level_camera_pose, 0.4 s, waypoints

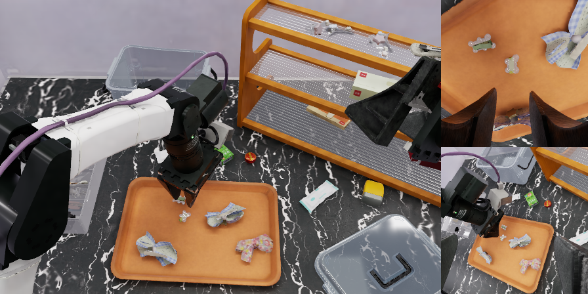R 204 373 376, -42 21 88, 83 49 28, 92. L -65 665 446, 10 98 15, 84 -1 -54, 30. Camera 734, 0 76 65, 100 0 0
R551593344458521588583549528092 L484666361510598515584499446030

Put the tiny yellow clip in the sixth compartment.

L483680361509599514585500447031
